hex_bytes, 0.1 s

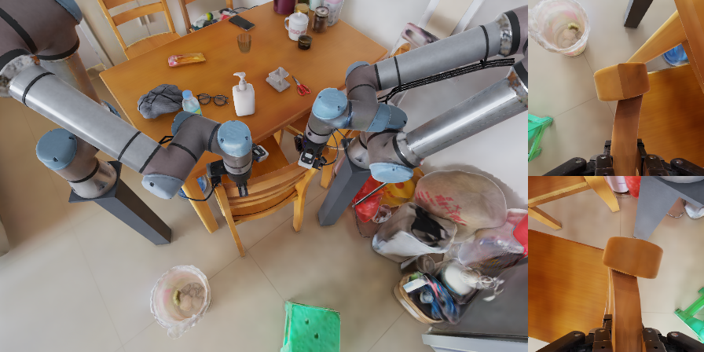R 149 768 492, -7 100 7, 61 9 -78, 25. L -71 768 395, -1 99 10, -20 -10 97, 25. Camera 855, 0 87 49, 100 0 0

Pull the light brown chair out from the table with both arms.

7E28527F9800800800FFF7F87AE7FE800800800FFE
